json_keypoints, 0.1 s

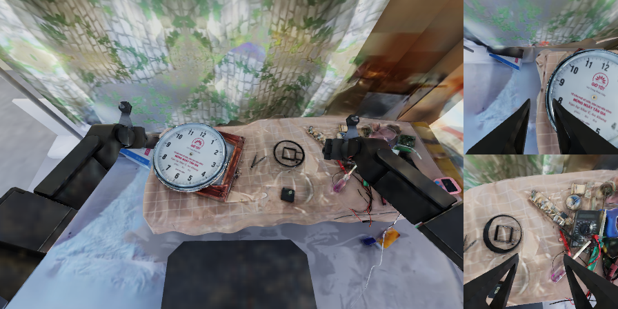R 546 -339 127, 48 -6 -88, -13 -99 0, 74. L 594 340 147, 52 0 -85, -1 -100 0, 37. Base. Camera 216 26 686, 50 -1 -87, -1 -100 0
{"right": {"points": [488.5, -331.8, 232.7, 551.6, -292.4, 127.4, 539.8, -385.8, 127.5]}, "left": {"points": [531.3, 340.7, 249.3, 593.4, 311.5, 146.7, 593.8, 368.8, 146.7]}, "base": [0.0, 0.0, 0.000]}

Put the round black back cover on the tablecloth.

{"done": true}
